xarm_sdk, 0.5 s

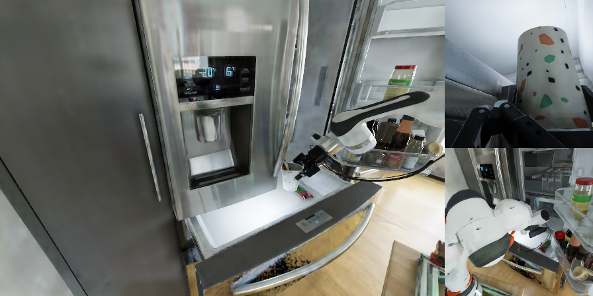R 547 -180 29, 45 59 -68, -77 64 4, 71. Camera 257 531 499, 66 -61 -43, -69 -73 -2
arm.set_servo_cartesian([547.5, -179.9, 29.0, 176.5, 47.4, -132.2])
arm.set_gripper_position(685)

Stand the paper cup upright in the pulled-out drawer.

arm.set_servo_cartesian([551.8, -172.8, -69.6, 178.9, 50.5, -105.1])
arm.set_gripper_position(686)
